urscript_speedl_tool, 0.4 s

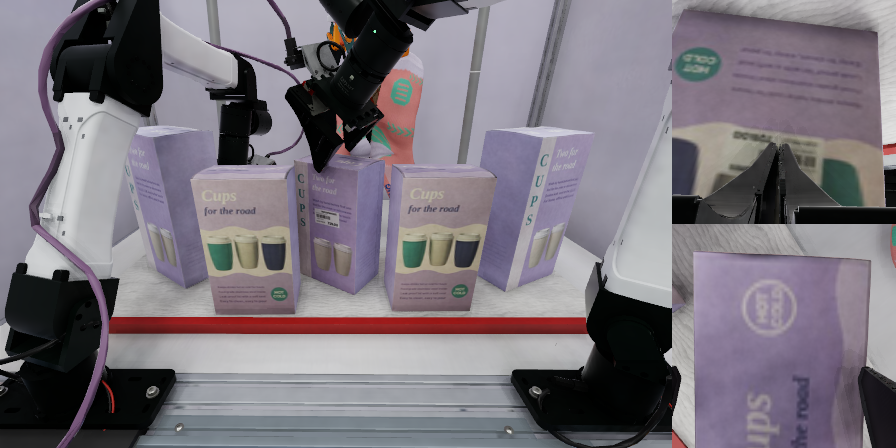R -5 90 510, -50 71 50, 54 -20 82, 86. L -244 214 590, -18 98 -6, 83 12 -55, 2. Camera 338, 0 39 92, 100 0 0

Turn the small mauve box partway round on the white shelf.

speedl(in_tool([-0.004, 0.013, 0.004, 0.04, 0.00, 0.02]), a=5) # right
rq_move(0) # right
speedl(in_tool([-0.043, 0.040, 0.079, -0.17, -0.44, 0.07]), a=5) # left
rq_move(248) # left
